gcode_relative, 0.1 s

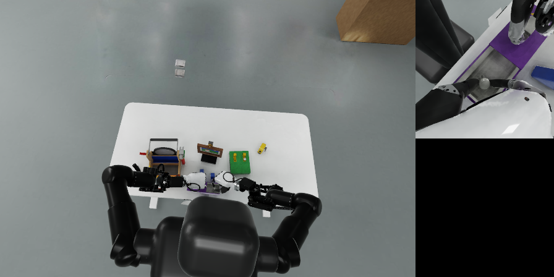R 280 -40 37, -32 50 -81, 80 59 4, 12, tips -19 120 199, -20 160 220, -32 110 174, -53 115 167, -72 125 156. L 287 56 57, -5 4 -100, 4 -100 -4, 25, tips 30 113 189, 33 175 200, 39 126 148, 60 131 142, 82 134 135. Camera 37 5 1247, 41 0 -91, 4 -100 1

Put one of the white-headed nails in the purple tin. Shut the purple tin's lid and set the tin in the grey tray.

T1 G91 G1 X0.0 Y0.0 Z0.0 A0.0 B0.0 C0.0 S0.0
T2 G91 G1 X0.0 Y0.0 Z0.0 A0.0 B0.0 C0.0 S0.4
